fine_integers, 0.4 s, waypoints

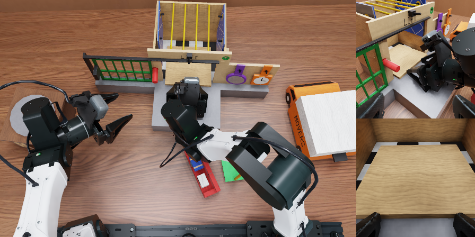R 416 -1 66, 92 -5 -38, -6 -100 -1, 68. L 304 169 203, 55 -80 -24, -82 -57 0, 60. Camera 32 31 893, 33 0 -94, -2 -100 0
41567,-111,6573,25849,-845,17350,6845,30359,16914,20277,18585,-9745,14593,6002

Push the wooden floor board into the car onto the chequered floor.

42237,-292,5775,25794,-884,17163,6962,30348,16906,20274,18585,-9751,14591,6006
